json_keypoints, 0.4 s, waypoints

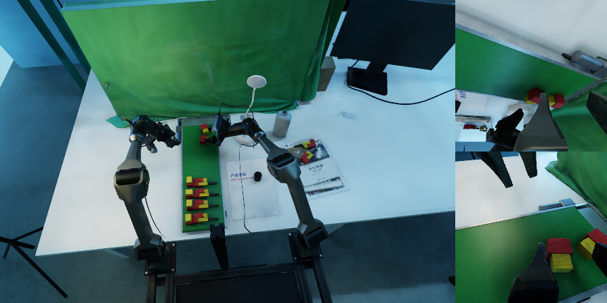R 515 69 96, 24 84 -49, 96 -27 0, 62. L 486 228 123, 24 -43 -87, 89 46 2, 52. Camera -173 15 1040, 53 -3 -85, -8 -100 -2
{"right": {"points": [487.2, -31.5, 155.5, 476.0, 79.9, 96.2, 554.9, 57.9, 96.4]}, "left": {"points": [456.9, 278.9, 227.9, 518.2, 244.4, 124.1, 454.2, 211.3, 122.4]}}

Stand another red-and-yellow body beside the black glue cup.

{"right": {"points": [490.3, -7.1, 108.7, 486.2, 102.4, 49.2, 551.2, 83.6, 48.7]}, "left": {"points": [456.9, 279.0, 227.8, 518.4, 244.5, 124.1, 453.9, 211.2, 122.4]}}
